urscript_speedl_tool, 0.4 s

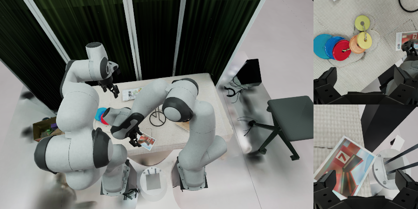R -114 1104 365, 54 81 -22, -1 -26 -97, 85. L -283 840 568, 2 99 -15, 83 -10 -55, 85. Camera 1188, 0 86 51, 100 0 0

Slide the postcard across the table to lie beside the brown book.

speedl(in_tool([-0.034, -0.009, 0.026, 0.00, 0.01, 0.01]), a=5) # right
rq_move(0) # right
speedl(in_tool([0.002, 0.000, 0.001, 0.00, 0.00, 0.00]), a=5) # left
rq_move(0) # left
